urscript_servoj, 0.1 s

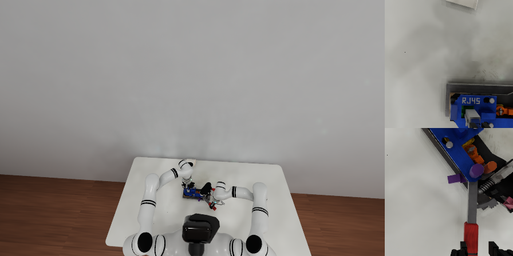R joints 65 87 -152 -92 -109 -70 208, 282 -118 102, 2 1 -100, 77 -64 0, 35. L joints -82 -95 141 52 91 79 130, 378 71 159, -9 1 -100, -4 -100 -1, 11. Camera -51 22 1338, 66 3 -75, 4 -100 0
servoj([1.1360, 1.5163, -2.6539, -1.5987, -1.8940, -1.2179, 3.6295]) # right
rq_move(110) # right
servoj([-1.4374, -1.6503, 2.4676, 0.9162, 1.5882, 1.3786, 2.2697]) # left
rq_move(210) # left

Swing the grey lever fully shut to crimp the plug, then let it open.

rq_move(106) # right
servoj([-1.4133, -1.5661, 2.4584, 1.1277, 1.5867, 1.3975, 2.0763]) # left
rq_move(255) # left
